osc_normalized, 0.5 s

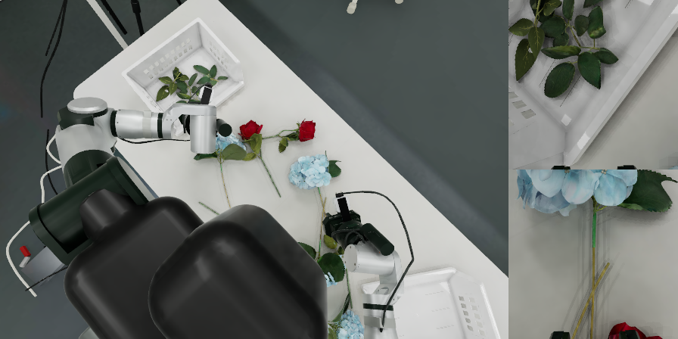R 357 -150 122, 24 43 -87, 88 -48 0, 27. L 253 404 157, 12 51 -85, 52 -77 -39, 24. Camera 153 20 1056, 13 13 -98, 72 -69 0

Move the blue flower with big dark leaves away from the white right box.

[-0.002, 0.000, -0.001, 0.003, -0.001, -0.001, 0.39, -0.072, -0.169, 0.003, -0.090, -0.012, 0.085, 0.44]
